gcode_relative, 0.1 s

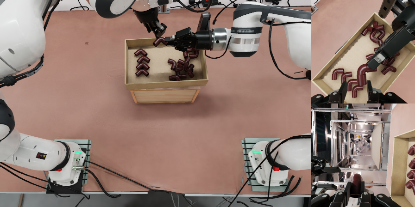R 430 -4 402, -1 100 0, 2 0 -100, 22. L 428 51 460, 13 -15 -98, -71 -71 1, 40. Camera -55 34 1047, 32 2 -95, -1 -100 -2

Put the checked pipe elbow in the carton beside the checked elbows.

T1 G91 G1 X0.4 Y-0.4 Z-0.2 A0.3 B-10.1 C-0.2 S0.0
